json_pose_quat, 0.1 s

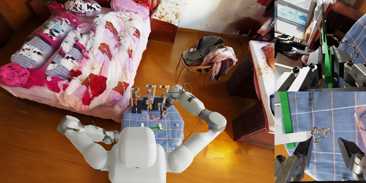R 402 -196 234, -33 30 -90, 93 -5 -36, 43. L 272 -45 218, 25 -96 -9, -43 -3 -90, 17. Camera -100 -13 1442, 53 2 -84, 2 -100 -1
{"right": {"position": [0.402, -0.196, 0.234], "rotation": [0.227, -0.724, -0.650, 0.025], "gripper": 0.043}, "left": {"position": [0.272, -0.045, 0.218], "rotation": [0.062, 0.252, -0.694, 0.671], "gripper": 0.017}}

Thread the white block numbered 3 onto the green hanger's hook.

{"right": {"position": [0.422, -0.215, 0.215], "rotation": [0.176, -0.734, -0.654, 0.042], "gripper": 0.044}, "left": {"position": [0.279, -0.038, 0.222], "rotation": [0.098, 0.284, -0.685, 0.664], "gripper": 0.000}}
